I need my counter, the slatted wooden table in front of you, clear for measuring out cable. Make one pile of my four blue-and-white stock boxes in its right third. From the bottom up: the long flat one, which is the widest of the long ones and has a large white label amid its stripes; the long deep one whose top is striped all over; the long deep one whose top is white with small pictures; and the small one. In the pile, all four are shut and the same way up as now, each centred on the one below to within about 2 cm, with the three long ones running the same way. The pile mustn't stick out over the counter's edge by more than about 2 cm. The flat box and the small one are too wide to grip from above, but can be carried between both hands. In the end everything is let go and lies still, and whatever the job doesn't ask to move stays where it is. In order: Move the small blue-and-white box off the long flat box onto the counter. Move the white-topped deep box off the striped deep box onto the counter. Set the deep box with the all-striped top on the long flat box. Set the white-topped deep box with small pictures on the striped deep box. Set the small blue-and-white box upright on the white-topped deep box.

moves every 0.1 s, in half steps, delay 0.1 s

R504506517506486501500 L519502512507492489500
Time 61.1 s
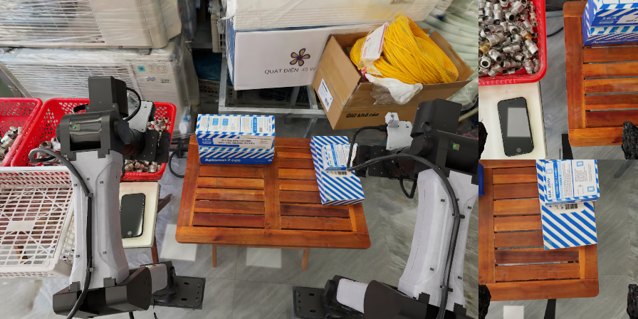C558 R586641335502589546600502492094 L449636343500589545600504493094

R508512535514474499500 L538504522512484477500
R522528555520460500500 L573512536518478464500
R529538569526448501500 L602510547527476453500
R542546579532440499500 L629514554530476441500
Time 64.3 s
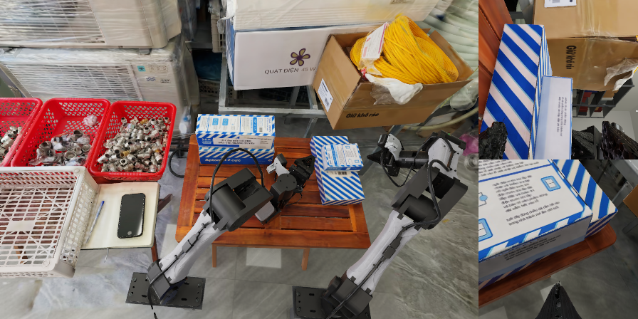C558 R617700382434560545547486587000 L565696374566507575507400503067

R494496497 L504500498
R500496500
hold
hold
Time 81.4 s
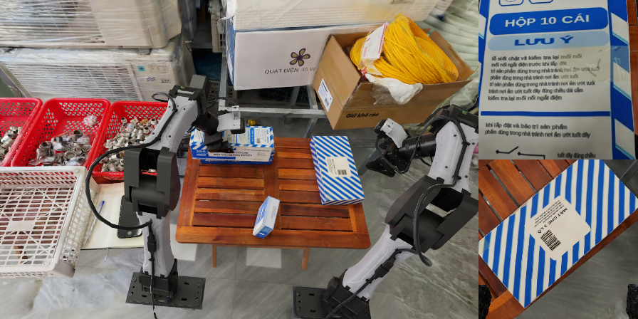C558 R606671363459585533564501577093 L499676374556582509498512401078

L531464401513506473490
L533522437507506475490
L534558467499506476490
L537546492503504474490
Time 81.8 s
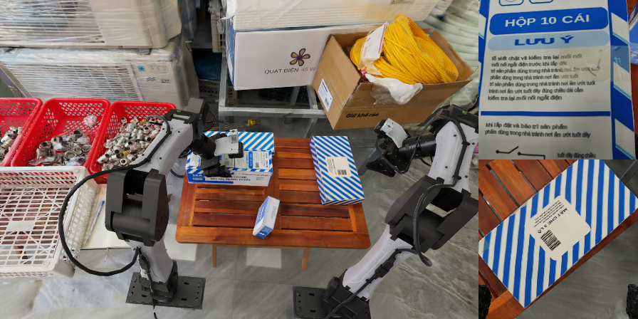C558 R606671363459585533564501577093 L498685354555583501498502400078

L540526506507504475490
L539508512509502473490
L539498508509502473490
L538492506509502473490
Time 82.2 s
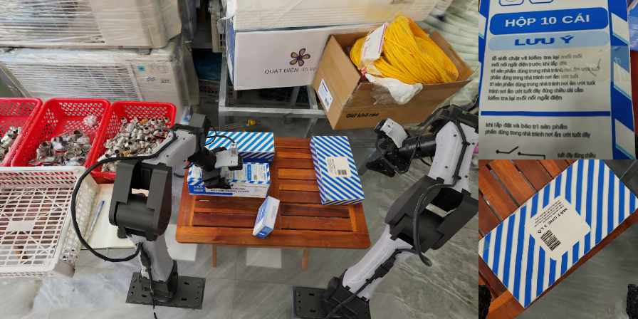C558 R606671363459585533564501577093 L498695353555584499498500400078

L538490506509504473490
L538490504507504475490
L536490504507504475490
L534490500507502477490
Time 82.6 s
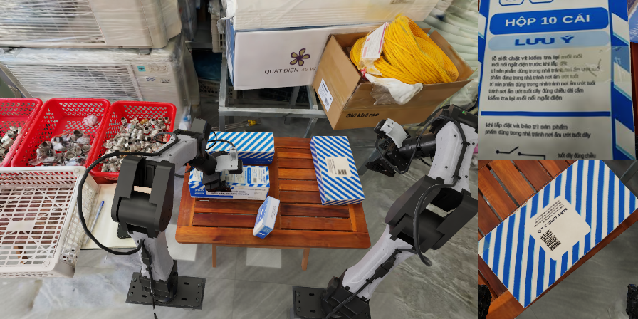C558 R606671363459585533564501577093 L498700354556583500498501400078

L531498495502502478490
L523502488498502484490
L520508484495500487490
L514518479493500491490
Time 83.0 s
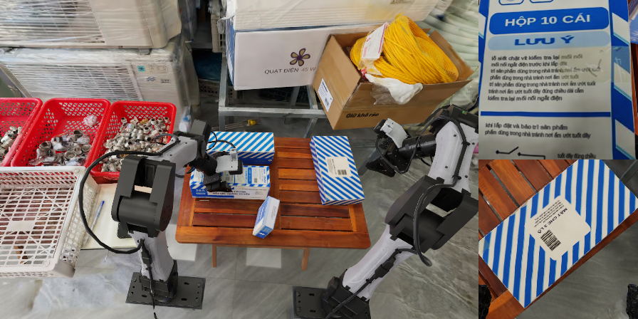C558 R606671363459585533564501577093 L498700354557582501498502400078

L509526477490500495490
L510520483492500495517
L509514487496500496517
L507496477504500498514
L499478468514498501500
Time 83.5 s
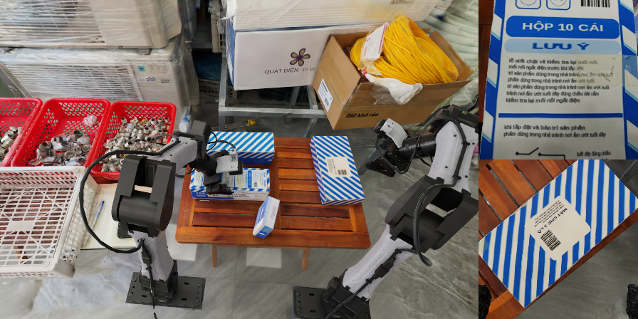C558 R606671363459585533564501577093 L499701353558582500498502400093

L499438468496498500500
L503404470474498497500
L506406503484498496500
L504424519498500496500
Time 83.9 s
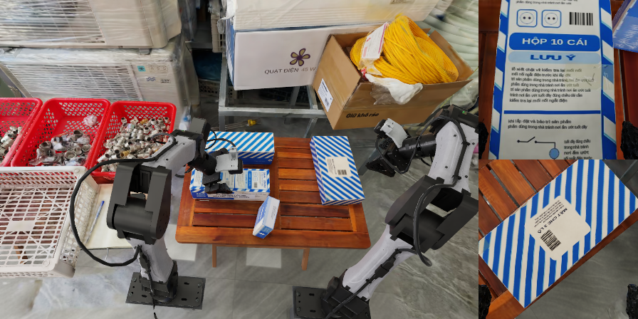C558 R606671363459585533564501577093 L499693353557582502498504400093

L498470496494500497500
L498490484490500499500
L500498482490500499500
L502498484492500497500
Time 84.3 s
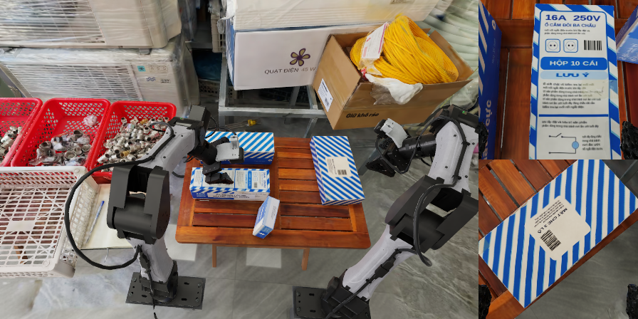C558 R606671363459585533564501577093 L499686356558582503498505400093

L501498486494500497500
L501498488494500497500
L501498488494500497500
L501498490
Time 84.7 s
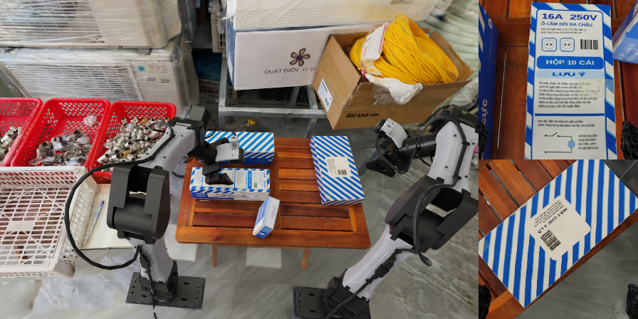C558 R606671363459585533564501577093 L499686355558582502498504400093

L503498492
L500498496
hold
hold
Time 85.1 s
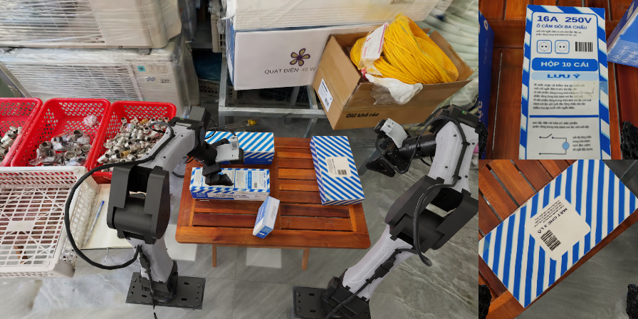C558 R606671363459585533564501577093 L499686354558581500497502400093

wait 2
R489498511502502500500 L491506489496492502500
R476498520502504500500 L484512478490484503500
R444498532506502499500 L473504471489474505500
R415492541508498499500 L465488472493466505500
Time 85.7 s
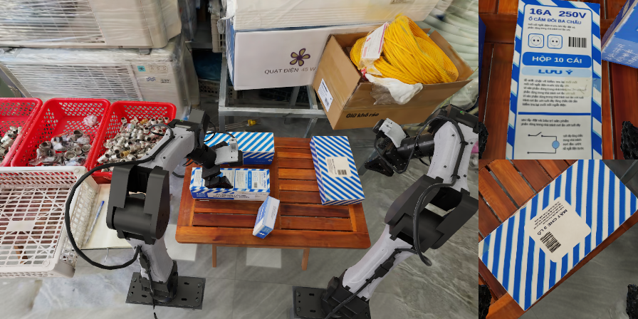C558 R605673364458585532564502577093 L498688351558581498500497400093

R384480546514492498500 L454470475501460508500
R370462551521490496500 L446466474503456510500
R360456549525488497500 L441472468501454514500
R358458551525486497500 L438476461496452516500
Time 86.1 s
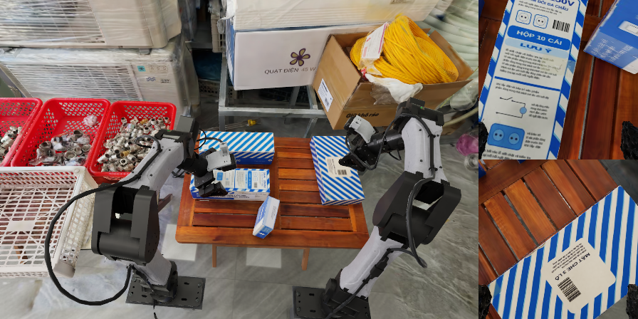C558 R585676370455585529557503582093 L492684345557582504518493402093

R360470553522484498500 L434480455494450515500
R363480558522482500500 L433482449490448515500
R363480560524480501500 L431482444490448517500
R362480564524478503500 L431482444490448517500
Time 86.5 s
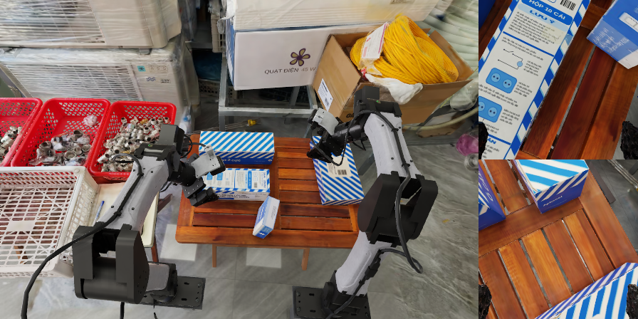C558 R560674377451582528545497589093 L484679338551585516540492409093

R358490563524476503500 L431484444490450515500
R358492567524474505500 L431486446490450515500
R355496561525470507500 L435486449490454515500
R353494561527468507500 L439486451490456515500
